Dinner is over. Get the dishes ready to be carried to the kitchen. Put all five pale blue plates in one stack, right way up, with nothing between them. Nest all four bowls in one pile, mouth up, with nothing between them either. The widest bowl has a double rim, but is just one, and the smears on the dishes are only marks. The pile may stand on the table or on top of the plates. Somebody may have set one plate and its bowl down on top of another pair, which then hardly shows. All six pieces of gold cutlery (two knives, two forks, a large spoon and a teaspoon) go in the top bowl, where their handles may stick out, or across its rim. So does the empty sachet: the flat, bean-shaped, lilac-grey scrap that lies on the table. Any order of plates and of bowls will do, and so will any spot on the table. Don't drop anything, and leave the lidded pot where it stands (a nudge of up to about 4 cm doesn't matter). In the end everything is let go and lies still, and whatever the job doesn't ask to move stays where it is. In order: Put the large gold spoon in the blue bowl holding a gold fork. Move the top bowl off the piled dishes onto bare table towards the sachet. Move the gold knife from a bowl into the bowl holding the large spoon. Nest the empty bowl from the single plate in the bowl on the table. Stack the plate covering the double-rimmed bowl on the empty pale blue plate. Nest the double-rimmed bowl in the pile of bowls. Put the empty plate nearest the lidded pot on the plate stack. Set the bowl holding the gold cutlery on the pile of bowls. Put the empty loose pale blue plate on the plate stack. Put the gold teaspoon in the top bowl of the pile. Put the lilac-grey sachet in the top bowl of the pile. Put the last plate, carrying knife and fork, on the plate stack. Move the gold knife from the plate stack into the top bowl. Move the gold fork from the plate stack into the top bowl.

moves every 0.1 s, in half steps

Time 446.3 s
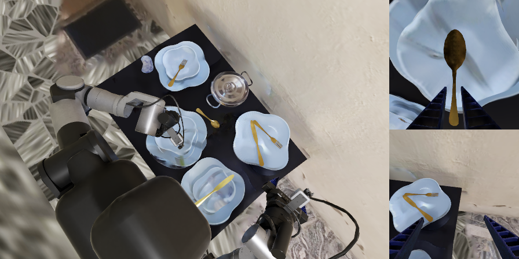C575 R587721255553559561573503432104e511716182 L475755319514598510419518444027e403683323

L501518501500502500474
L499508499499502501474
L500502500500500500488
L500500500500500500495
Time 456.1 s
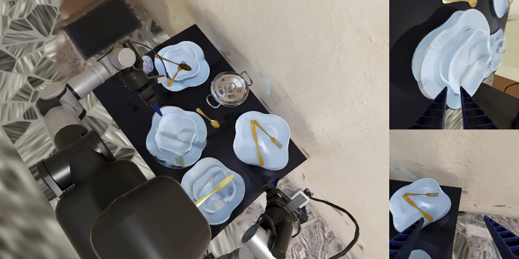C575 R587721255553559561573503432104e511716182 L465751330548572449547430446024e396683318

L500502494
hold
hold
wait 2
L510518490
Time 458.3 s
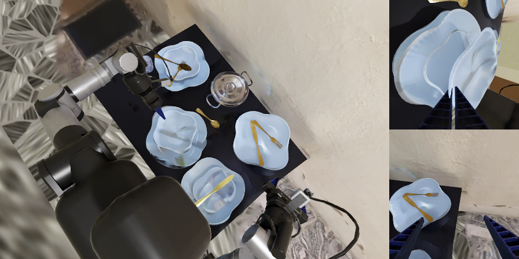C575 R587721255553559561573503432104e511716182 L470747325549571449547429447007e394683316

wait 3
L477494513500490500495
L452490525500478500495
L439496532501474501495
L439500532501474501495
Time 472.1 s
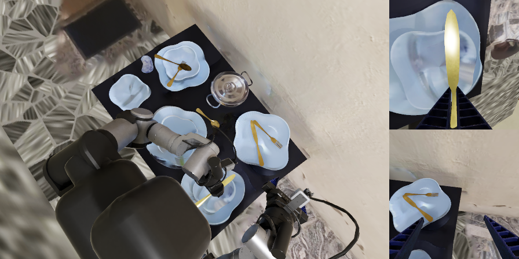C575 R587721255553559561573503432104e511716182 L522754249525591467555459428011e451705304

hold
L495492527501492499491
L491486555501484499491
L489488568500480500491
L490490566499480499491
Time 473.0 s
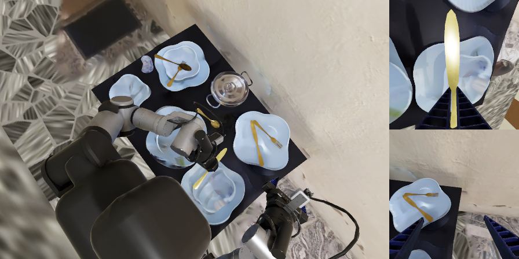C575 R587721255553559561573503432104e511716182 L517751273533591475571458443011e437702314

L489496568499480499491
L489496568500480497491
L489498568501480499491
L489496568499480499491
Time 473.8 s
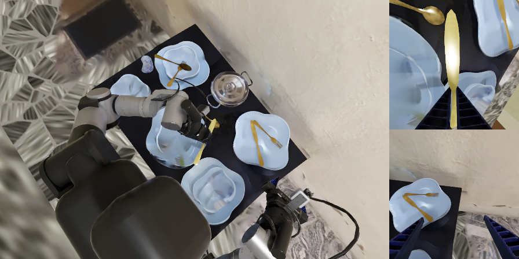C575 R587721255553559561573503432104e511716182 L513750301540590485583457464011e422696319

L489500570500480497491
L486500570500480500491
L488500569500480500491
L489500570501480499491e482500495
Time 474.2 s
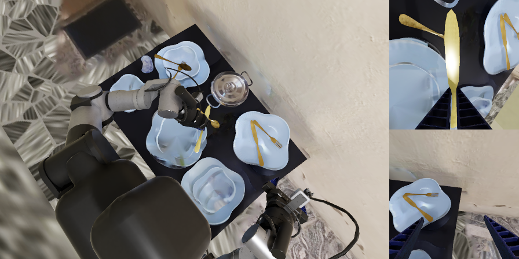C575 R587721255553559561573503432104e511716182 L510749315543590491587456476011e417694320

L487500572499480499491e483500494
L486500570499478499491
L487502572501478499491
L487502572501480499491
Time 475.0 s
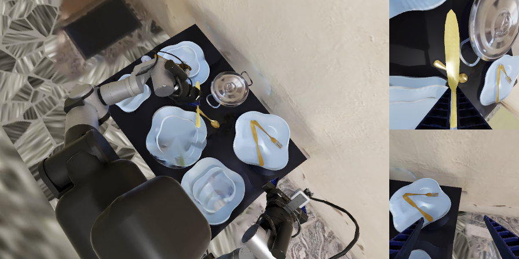C575 R587721255553559561573503432104e511716182 L505750343545589503589455501011e413692320

L487500572501480499491
L487500572501480499491
L487500572500480497491
L487500572499480499491
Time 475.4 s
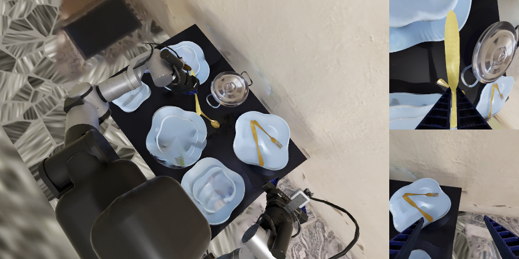C575 R587721255553559561573503432104e511716182 L502750357545589509588454514011e414691321

L487500572500480500491
L490500572501480499491
L487502572501480499491e518502505
L487500572500480497491
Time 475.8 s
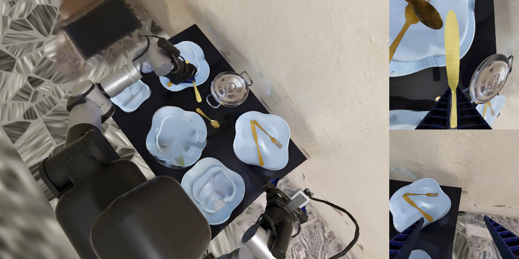C575 R587721255553559561573503432104e511716182 L500751372544588516585453525011e417690323

L489502568499480499491
L489502570499480499491
L489504570500480497491
L488504569500480497491
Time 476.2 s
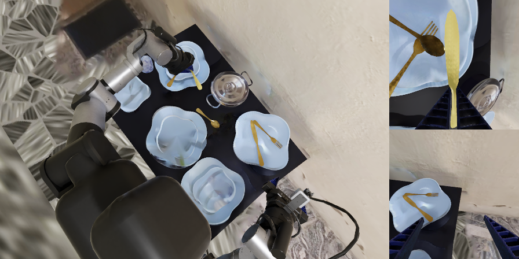C575 R587721255553559561573503432104e511716182 L498752385543588521580452537011e422688326

L491502541500488500491
L494502535500490500491
L493506542501488499491
L493508542501488499491
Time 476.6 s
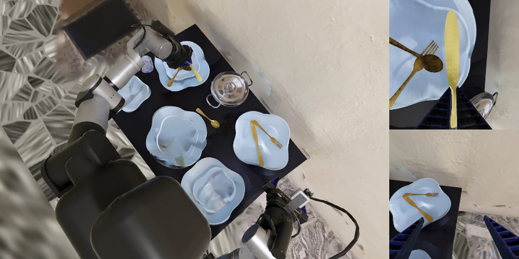C575 R587721255553559561573503432104e511716182 L496752394541588525576452543010e426687327

L496504523499492499491
L498504518499494499491
L498506521500494500491
L498504521500494500491
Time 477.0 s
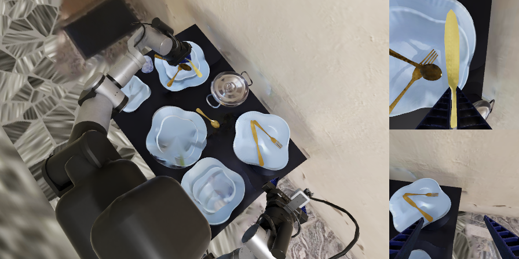C575 R587721255553559561573503432104e511716182 L495753398540588527574452547010e429686328

L498504515
L498506513500496500491
L498506513499494499491
L498504513
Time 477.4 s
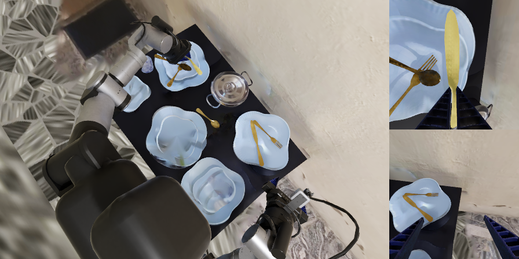C575 R587721255553559561573503432104e511716182 L494754401539588528572452549010e431685329

L498504513500496500491
L501502507
hold
hold
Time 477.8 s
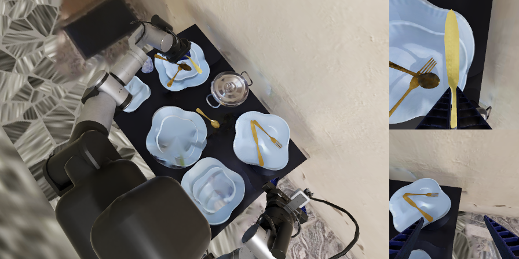C575 R587721255553559561573503432104e511716182 L494754403539587529572452550010e432684329

hold
L500514500
L499524499
L497530497
L496530498
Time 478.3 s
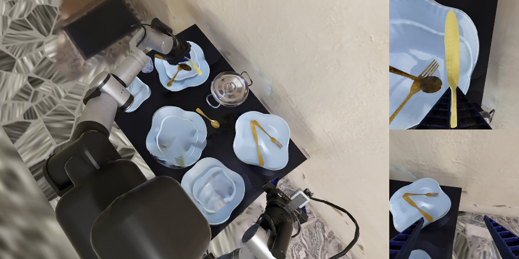C575 R587721255553559561573503432104e511716182 L494759403539587529571451550010e433685329

L497518500500500500514
L499506499500500500511
L503500500500500500508
L500500500
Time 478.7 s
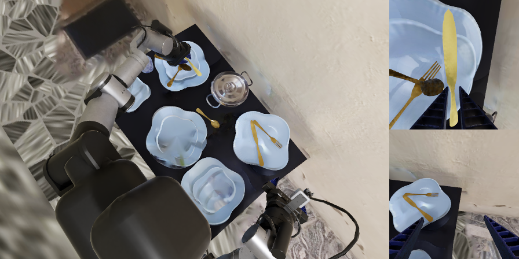C575 R587721255553559561573503432104e511716182 L494760403539587529571452550020e433685329

hold
hold
L492458491
L485416481500502500500
L496428466503514497500
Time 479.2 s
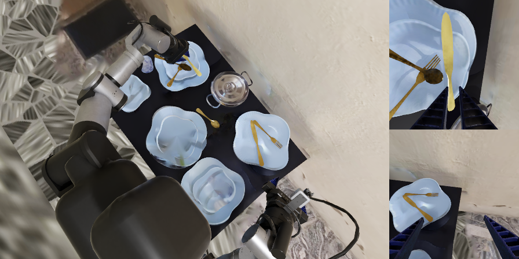C575 R587721255553559561573503432104e511716182 L493750399540587528572452549020e427685328

L508468444501520499500
L505494432500522500500
L508492435501522499500
L505496435500522500500
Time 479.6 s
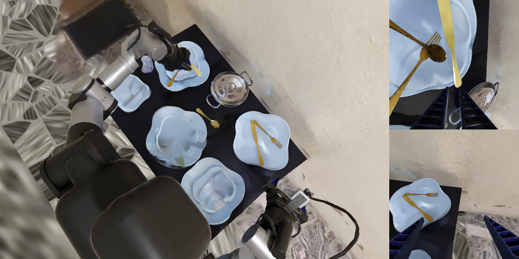C575 R587721255553559561573503432104e511716182 L494748386544587521579451537020e418687326

L508496435500524500500
L508498435500522500500
L508498435499522499500
L508500432499524499500
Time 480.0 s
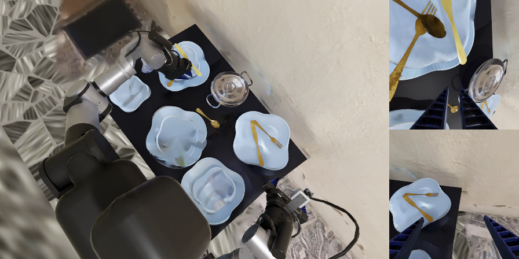C575 R587721255553559561573503432104e511716182 L496748372547587513584451524020e414689323

L508502432500522500500e487518480
L510502431500522500508e489518480
L511500432500522497508
L510502434500522497500
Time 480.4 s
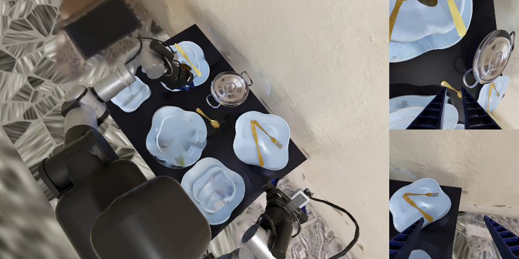C575 R587721255553559561573503432104e511716182 L498748358550587505586450510027e411692319

L508504432500522500500
L508504430500522500500
L510504428499524499500
L508506430497524500500
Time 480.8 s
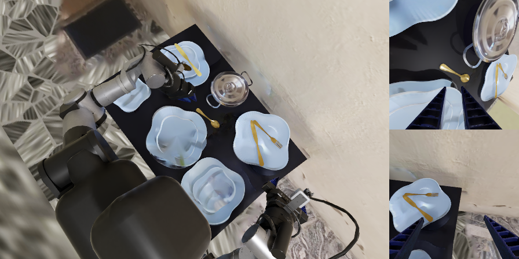C575 R587721255553559561573503432104e511716182 L500749344550586497586450496028e409693317

L510504431500522500500
L508504430500522500500
L508504430500524500500
L510504431499524499500
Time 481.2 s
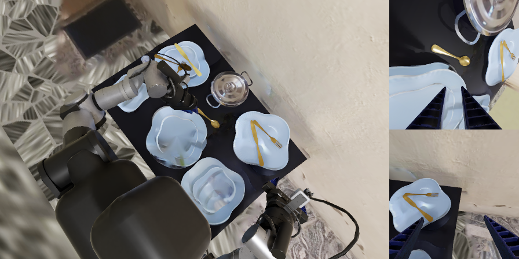C575 R587721255553559561573503432104e511716182 L502750330550586489584449482028e409695316

L508504430499524499500
L507504431500522500500
L508502430500522500500
L508502430500524500500
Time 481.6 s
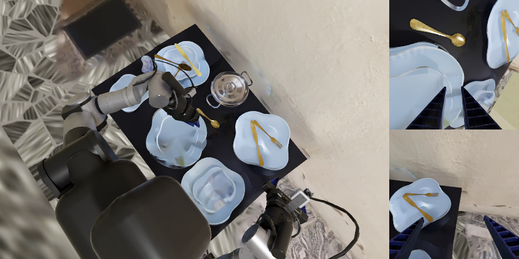C575 R587721255553559561573503432104e511716182 L504750316547586480580449469028e410697314

L511502432499524499500
L511502432499522499500e517518489
L510502431500522500500e519518488
L510502431501524499500
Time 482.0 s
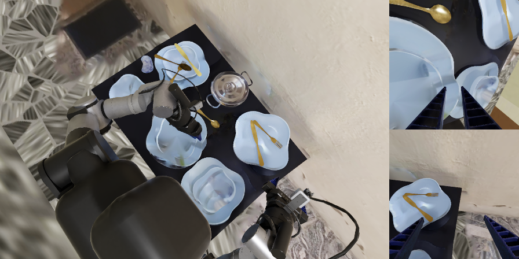C575 R587721255553559561573503432104e511716182 L506751302544586473574448456028e413699313

L511502432500524497500
L510502431499524499500
L508502432500522500500
L508504432501522499500
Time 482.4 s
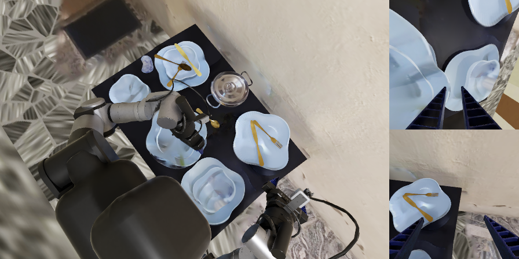C575 R587721255553559561573503432104e511716182 L507752288540585466565448445028e418702311

L510504431499524499500
L509510439499522499500
L507516452500516500500
L504518463500512500500
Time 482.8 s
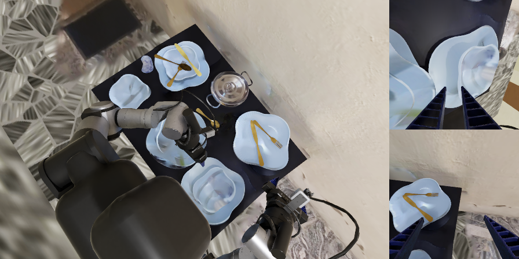C575 R587721255553559561573503432104e511716182 L509754276535585460557447437028e423704310

L504510480500508500500
L502508485500506500500
L503510483
L502512482500506500500
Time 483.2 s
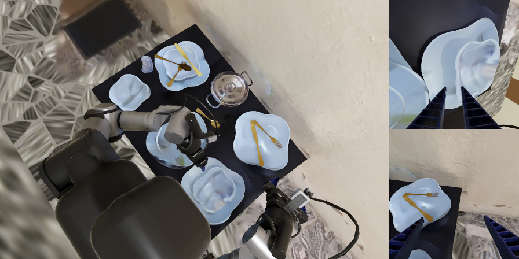C575 R587721255553559561573503432104e511716182 L509756272533585459554447435028e424705309

L503510486
L503508489500504500500
L503508489500504500500
L503508489500504500500
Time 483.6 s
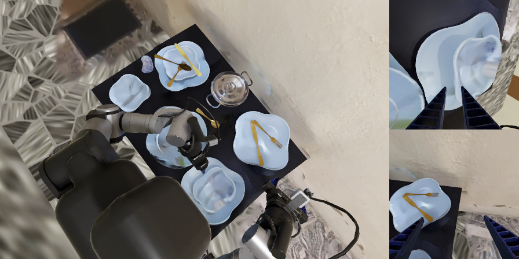C575 R587721255553559561573503432104e511716182 L510758270532585458552447433028e426706308

L502508490501504499500
L500504494
hold
hold
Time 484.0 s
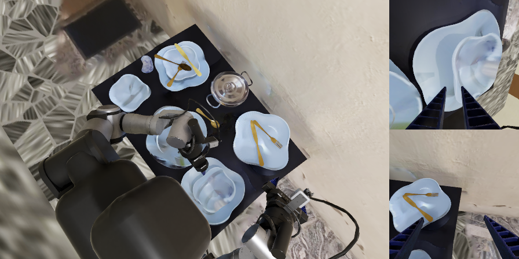C575 R587721255553559561573503432104e511716182 L510759269532585458551447432028e426707307

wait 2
L509522489
L518542478
L515546475
L512540481
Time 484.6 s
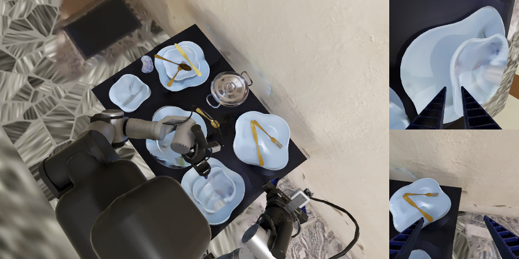C575 R587721255553559561573503432104e511716182 L513766265532585458550447432028e428709304

L507522490499500501473
L501506499499500501473
L501500501500500500486
hold
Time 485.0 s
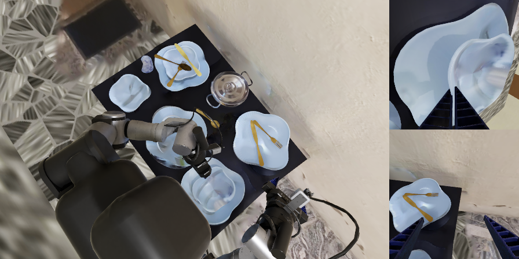C575 R587721255553559561573503432104e511716182 L513768264532585457551447432006e429709303

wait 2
L501484501
L501470501
L504446502490500493496
L503430500481500485496
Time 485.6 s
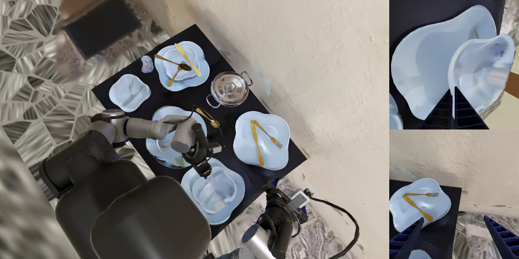C575 R587721255553559561573503432104e511716182 L514760263534581453549442435006e428708304

L501458504489498488496
L500488503
hold
hold
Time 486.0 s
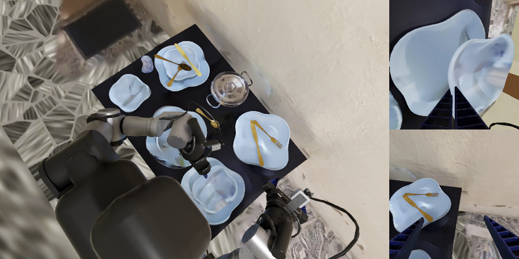C575 R587721255553559561573503432104e511716182 L514756264537579451547438437006e425708305

hold
L482490525500486503496
L466480545500474503496
L458478552501470501496
L459478549501470501496
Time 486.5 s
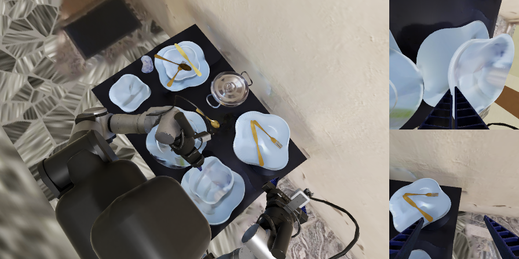C575 R587721255553559561573503432104e511716182 L507753272544580458559440446006e414705305

L456478549500472503496
L456478549500472503496
L456486552500472503496
L454492551500472500496
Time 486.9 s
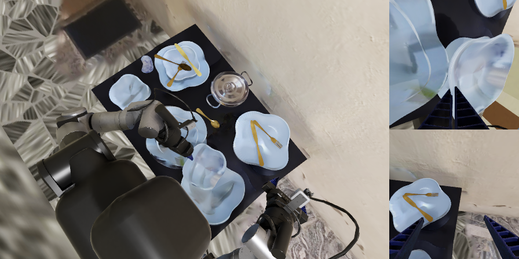C575 R587721255553559561573503432104e511716182 L498749283550580468570441460006e400700302

L453496552500472503496
L450498549500472503496
L453498552501472501496e446478460
L450500549500474503496e451478459
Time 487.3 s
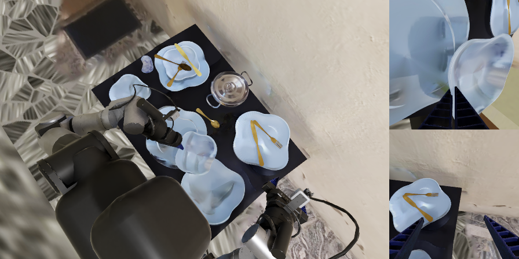C575 R587721255553559561573503432104e511716182 L488749294554581479577442475006e388695296

L452498548499474501496
L450498549500474503496
L450498549500474503496
L450496549500474503496
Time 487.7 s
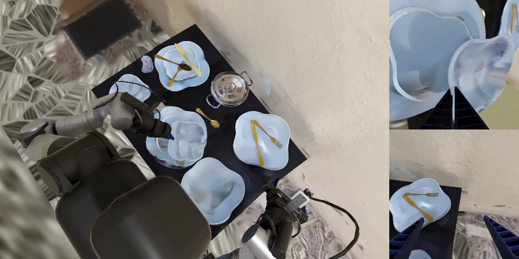C575 R587721255553559561573503432104e511716182 L478749304556582489582443490006e380689288

L447498549500474503496
L447498549499474501496
L446502548500476503496
L446502548500476503496
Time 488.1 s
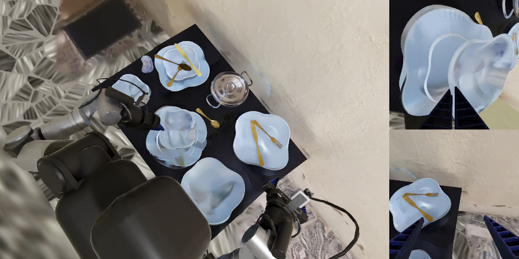C575 R587721255553559561573503432104e511716182 L467748314555583499583445504006e374684281

L447500546500476503496
L443500547500474503496
L444498546500474503496e491492464
L442500546500476503496e494494467
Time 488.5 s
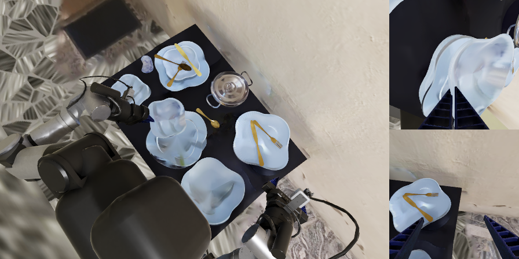C575 R587721255553559561573503432104e511716182 L456748324553584508582446519006e372681275

L443500545500478500496
L440502544501476501496
L440502544500476503496
L442502543499476501496
